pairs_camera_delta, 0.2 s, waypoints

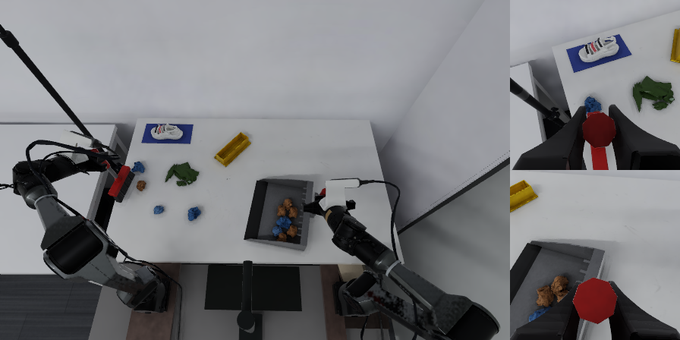R 197 80 854, -7 -30 95, 100 -5 6, 20. L -465 -44 857, 24 -29 93, 94 30 -15, 19. Camera 957, 0 -50 -87

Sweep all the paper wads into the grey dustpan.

R: position x=-73 y=-21 z=-24 rotation rx=+4.2 ry=-3.3 rz=+2.9 grip=-20 | L: position x=-1 y=+8 z=+12 rotation rx=-0.5 ry=+0.6 rz=+0.1 grip=-19
